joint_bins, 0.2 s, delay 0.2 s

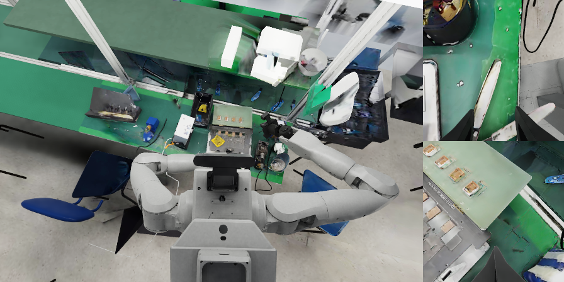R joints -54 -80 84 122 -72 -27 -6, 484 -253 221, 51 42 -75, 64 -77 0, 0. L joints 36 30 -91 -107 13 44 23, 263 -144 28, -6 -53 -85, -98 19 -6, 39. Camera 8 28 1436, 30 1 -95, 1 -100 -1

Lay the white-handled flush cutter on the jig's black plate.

128 128 128 128 128 128 128 0 127 126 128 129 127 129 124 111
